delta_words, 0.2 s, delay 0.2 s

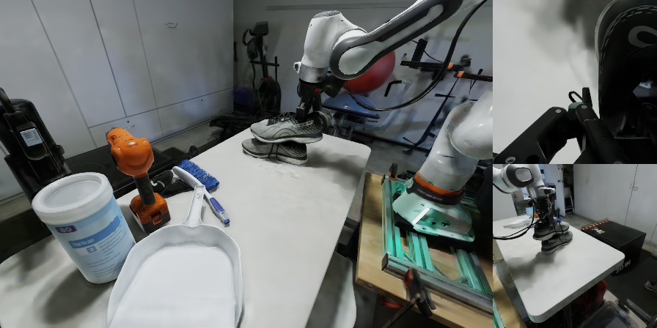R 231 285 757, 3 98 22, -51 20 -84, 35. Camera 451, 2 55 83, 100 -3 0

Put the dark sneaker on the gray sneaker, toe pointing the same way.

R left 1 up 77 near 18 tipaway 0 open 4
